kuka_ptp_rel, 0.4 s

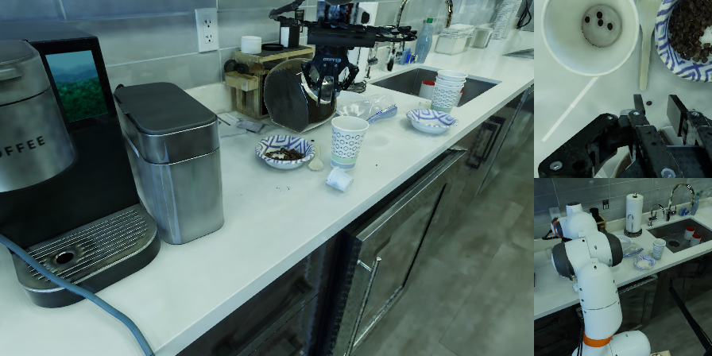R joints 6 28 1 -87 0 117 42, 692 80 143, 0 0 -100, 58 81 0, 29. Camera 91 566 404, 74 -40 -55, -46 -89 2

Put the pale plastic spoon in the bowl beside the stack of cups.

PTP_REL {A1 0.16, A2 1.56, A3 -0.14, A4 -1.92, A5 -0.04, A6 3.53, A7 0.62}
GRIP(28.9)
